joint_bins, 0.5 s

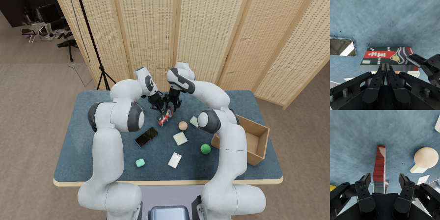R joints -3 64 32 -56 -6 88 20, 612 -5 90, -54 21 -81, -63 -75 22, 60. L joints -3 36 -7 -96 -26 113 -90, 582 55 110, -33 -41 -85, 77 -64 1, 1. Camera -136 39 1189, 56 -1 -83, 1 -100 2

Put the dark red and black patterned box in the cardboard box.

127 126 128 118 128 135 130 180 128 128 128 128 128 128 128 1
